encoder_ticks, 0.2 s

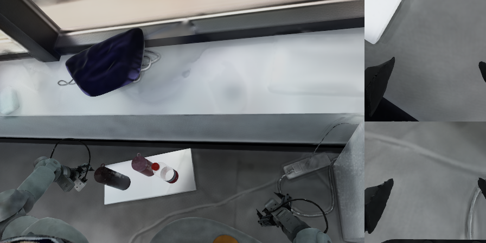R joints -70 73 11 80 -21 -7 -41, 319 -42 67, 30 61 -73, 90 -43 1, 92. L joints 75 -27 -5 -37 59 -34 6, 95 772 64, 8 14 -99, -92 38 -2, 92. Camera 205 -144 1260, 23 42 -88, 41 -86 -31
1248,2876,2173,2962,1811,1970,1576,92,2904,1736,1992,1628,2720,1663,2113,92

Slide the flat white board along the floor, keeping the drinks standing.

1265,2875,2157,2932,1820,1980,1584,92,2873,1719,2008,1658,2749,1662,2106,92
